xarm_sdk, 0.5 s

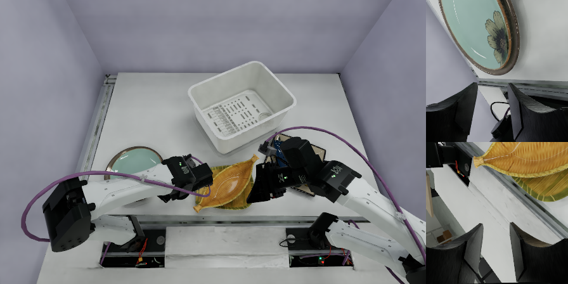R 99 -78 166, 7 75 -65, 34 -63 -69, 35. L 155 242 108, 46 48 -75, -49 -57 -66, 42. Camera -115 46 863, 50 -1 -87, -1 -100 0
right.set_servo_cartesian([99.4, -77.6, 166.4, -133.4, -17.6, 10.7])
right.set_gripper_position(317)
left.set_servo_cartesian([154.7, 242.2, 107.7, -138.8, -1.5, -42.1])
left.set_gripper_position(376)

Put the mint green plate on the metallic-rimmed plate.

right.set_servo_cartesian([99.4, -77.6, 166.4, -133.4, -17.7, 10.6])
right.set_gripper_position(324)
left.set_servo_cartesian([151.7, 250.9, 113.9, -136.2, 0.6, -42.4])
